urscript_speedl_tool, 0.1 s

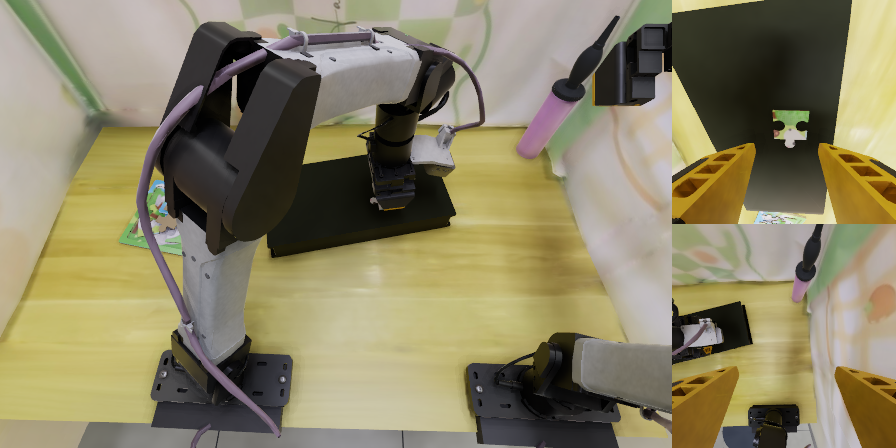R 343 256 310, 4 89 46, 100 -1 -6, 94. L 83 488 367, 4 100 4, 11 4 -99, 61. Camera 576, -1 86 51, 100 1 0

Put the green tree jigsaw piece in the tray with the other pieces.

speedl(in_tool([0.000, 0.000, 0.000, 0.00, 0.00, 0.00]), a=5) # right
rq_move(0) # right
speedl(in_tool([-0.048, 0.023, 0.059, -0.15, -0.13, 0.08]), a=5) # left
rq_move(87) # left
